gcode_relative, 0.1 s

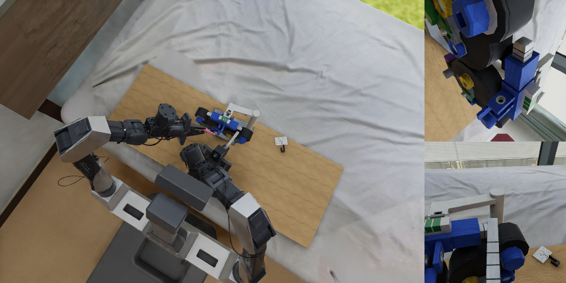R 336 -37 330, 80 -13 -59, -15 -99 2, 10. L 352 74 336, 53 -69 -49, 70 5 71, 13. Camera 148 -81 1229, 20 11 -97, 49 -87 0

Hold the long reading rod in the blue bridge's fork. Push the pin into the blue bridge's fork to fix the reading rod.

T1 G91 G1 X0.2 Y7.2 Z0.9 A0.3 B1.0 C1.4 S0.0
T2 G91 G1 X0.0 Y0.0 Z0.0 A0.0 B0.0 C0.0 S0.0
